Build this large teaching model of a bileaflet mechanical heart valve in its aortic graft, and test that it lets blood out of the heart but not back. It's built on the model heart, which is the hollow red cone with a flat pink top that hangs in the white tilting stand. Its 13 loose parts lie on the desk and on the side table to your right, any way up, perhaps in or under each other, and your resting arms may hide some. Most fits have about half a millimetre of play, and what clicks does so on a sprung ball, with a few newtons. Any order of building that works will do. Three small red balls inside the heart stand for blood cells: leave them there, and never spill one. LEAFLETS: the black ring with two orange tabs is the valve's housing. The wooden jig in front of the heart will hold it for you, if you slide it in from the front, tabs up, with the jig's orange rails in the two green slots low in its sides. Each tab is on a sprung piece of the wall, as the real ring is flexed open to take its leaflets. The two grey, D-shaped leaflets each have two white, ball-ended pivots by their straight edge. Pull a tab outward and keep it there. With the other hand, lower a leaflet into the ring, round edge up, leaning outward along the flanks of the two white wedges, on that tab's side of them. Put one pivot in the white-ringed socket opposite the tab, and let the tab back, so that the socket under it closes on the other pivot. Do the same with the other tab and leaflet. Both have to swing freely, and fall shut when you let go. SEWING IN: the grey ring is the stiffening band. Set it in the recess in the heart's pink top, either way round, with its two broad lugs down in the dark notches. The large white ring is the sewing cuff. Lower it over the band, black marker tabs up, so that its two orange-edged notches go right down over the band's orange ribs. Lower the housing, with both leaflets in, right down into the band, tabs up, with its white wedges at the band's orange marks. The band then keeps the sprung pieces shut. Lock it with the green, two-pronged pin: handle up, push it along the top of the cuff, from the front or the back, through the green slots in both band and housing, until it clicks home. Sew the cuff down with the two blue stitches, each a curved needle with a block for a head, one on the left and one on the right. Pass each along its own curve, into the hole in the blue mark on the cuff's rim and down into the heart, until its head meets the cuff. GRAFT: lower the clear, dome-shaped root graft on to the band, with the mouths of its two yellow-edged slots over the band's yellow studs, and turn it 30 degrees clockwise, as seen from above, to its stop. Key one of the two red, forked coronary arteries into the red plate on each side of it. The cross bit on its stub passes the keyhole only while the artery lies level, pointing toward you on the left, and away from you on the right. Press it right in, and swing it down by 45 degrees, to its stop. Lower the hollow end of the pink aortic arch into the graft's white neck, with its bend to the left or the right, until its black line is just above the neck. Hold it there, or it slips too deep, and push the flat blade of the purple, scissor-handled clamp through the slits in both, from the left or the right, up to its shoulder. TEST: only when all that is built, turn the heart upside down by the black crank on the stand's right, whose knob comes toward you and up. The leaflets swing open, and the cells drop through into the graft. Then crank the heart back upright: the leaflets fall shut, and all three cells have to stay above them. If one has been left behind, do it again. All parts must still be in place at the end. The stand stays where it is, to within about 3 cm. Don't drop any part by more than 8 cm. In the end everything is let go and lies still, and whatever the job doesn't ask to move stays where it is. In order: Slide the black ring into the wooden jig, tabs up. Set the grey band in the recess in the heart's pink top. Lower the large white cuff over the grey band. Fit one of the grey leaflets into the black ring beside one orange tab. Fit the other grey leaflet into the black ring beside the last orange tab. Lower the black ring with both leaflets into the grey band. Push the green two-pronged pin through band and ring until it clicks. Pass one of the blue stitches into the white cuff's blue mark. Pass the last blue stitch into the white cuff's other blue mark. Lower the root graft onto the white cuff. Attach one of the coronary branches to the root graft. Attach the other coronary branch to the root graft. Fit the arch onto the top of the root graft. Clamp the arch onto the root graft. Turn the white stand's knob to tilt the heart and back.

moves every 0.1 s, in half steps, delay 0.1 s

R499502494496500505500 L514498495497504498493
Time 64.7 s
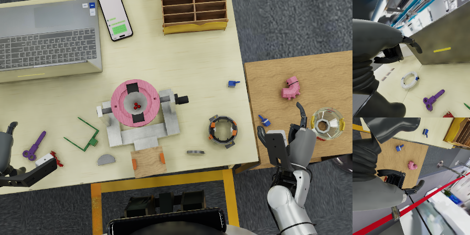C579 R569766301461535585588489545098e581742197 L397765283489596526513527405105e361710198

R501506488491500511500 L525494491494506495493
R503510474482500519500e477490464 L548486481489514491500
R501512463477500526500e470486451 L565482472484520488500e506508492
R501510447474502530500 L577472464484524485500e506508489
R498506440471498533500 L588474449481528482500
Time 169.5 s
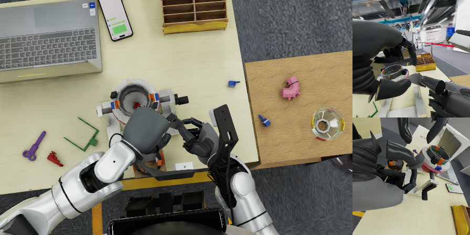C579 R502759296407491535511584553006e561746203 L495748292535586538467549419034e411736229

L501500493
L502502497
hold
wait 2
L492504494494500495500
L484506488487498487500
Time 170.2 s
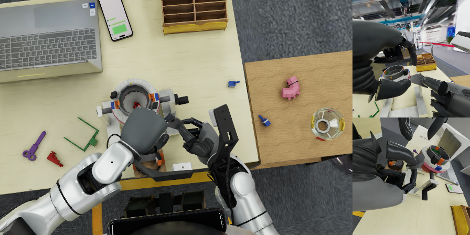C579 R502759296407491535511584553006e562746204 L495748291536586536467548419034e410737226

R491496498508498493496 L459510478477492474500
R482494496515496487496e517504514 L442516467467490464500
R466490488529490479496e521506522 L420520460464486459496
R456488485541484471496 L405518456465482454500
R449488480547482469496 L402514453471480459500
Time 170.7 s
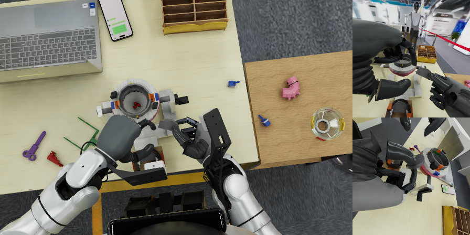C579 R498757294404497529518573566006e564747206 L482748286560577521488534407034e403738214

R446488478552482470496 L406512454476480466500
R445492472552478472496 L423508462481484475500
R447492471551476474496 L436506468488488483500
R451496469551474474496 L454500477494492488500
R451496469553474475496 L467502484495494493500
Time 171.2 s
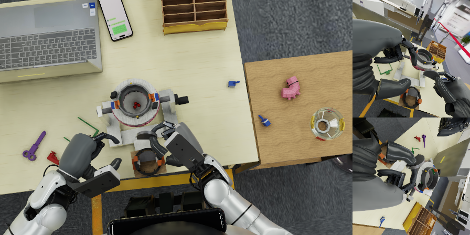C579 R484754287402512513516528595006e565748213 L463749278576562519509519402033e393735196

R457500471550474478496 L483502492
R463500473545474482496 L494502498
R472502481536478483496
R477502487531482486496
R485502490523488490496
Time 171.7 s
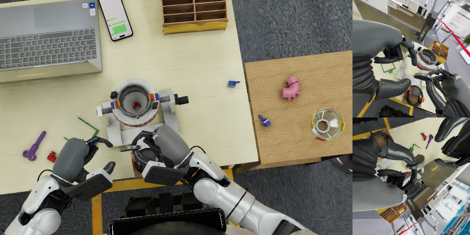C579 R473754280404527499495487599006e567748223 L460749276577561520511517402033e391734193

R491502495515492494496
R496502499507496495496
hold
hold
hold
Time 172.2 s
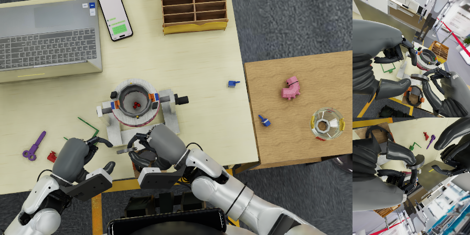C579 R472754279405532497490479597006e567748226 L460749276577561520511517402033e391734193

hold
L510508503
L522516504
L528518504
L525514504500498497500
L522512504500498497491
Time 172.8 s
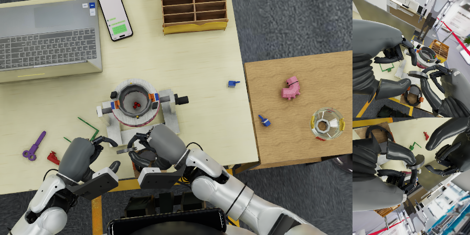C579 R472754279405532497489478597006e567748226 L463752277577561520512517402033e394735194

L520512503498500499491
L513506503
L506500502
hold
hold
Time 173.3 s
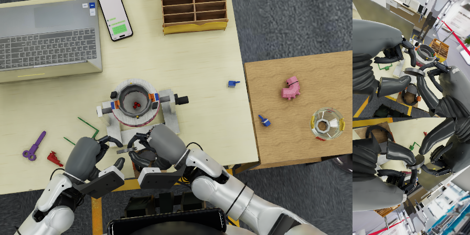C579 R472754279405532497489478597006e567748226 L466754277577560520513517402024e397737195

hold
L503502500500500500477
L501500498500502500477
L501500498
hold
hold
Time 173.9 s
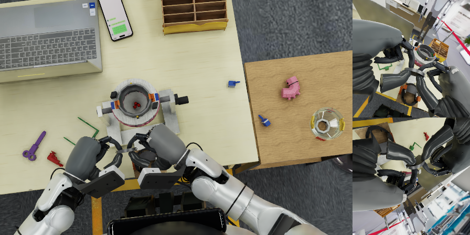C579 R472754279405532497489478597006e567748226 L466753278577560520512517402005e397737195

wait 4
R500500500499500502518
R500500500499500502518
R500500500500500500512
hold
hold
hold
